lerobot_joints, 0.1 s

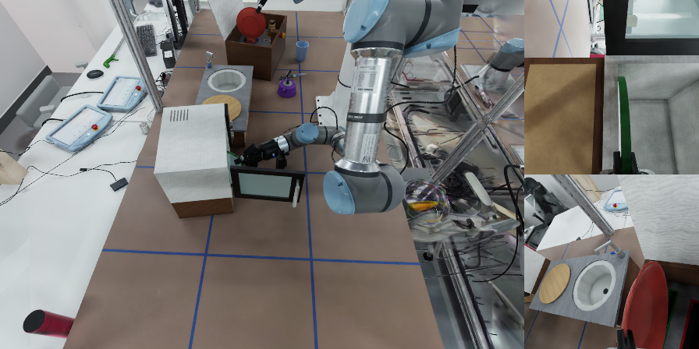R joints 61 -100 122 -29 122 66, 456 -394 352, 47 55 -69, 21 -83 -52, 4. L joints -17 -98 -105 -54 -21 -235, 504 464 154, 88 48 0, 0 0 100, 10. Camera 380 1125 1014, 2 -57 -82, -100 -4 0
{"right_j1.pos": 61.4, "right_j2.pos": -99.9, "right_j3.pos": 121.8, "right_j4.pos": -29.4, "right_j5.pos": 122.0, "right_j6.pos": 66.3, "right_grip.pos": 5, "left_j1.pos": -17.2, "left_j2.pos": -97.9, "left_j3.pos": -104.7, "left_j4.pos": -54.1, "left_j5.pos": -21.0, "left_j6.pos": -235.0, "left_grip.pos": 12}

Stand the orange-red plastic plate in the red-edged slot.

{"right_j1.pos": 58.8, "right_j2.pos": -103.3, "right_j3.pos": 115.1, "right_j4.pos": -18.1, "right_j5.pos": 119.7, "right_j6.pos": 76.0, "right_grip.pos": 0, "left_j1.pos": -17.2, "left_j2.pos": -97.9, "left_j3.pos": -104.7, "left_j4.pos": -54.1, "left_j5.pos": -21.0, "left_j6.pos": -235.0, "left_grip.pos": 0}
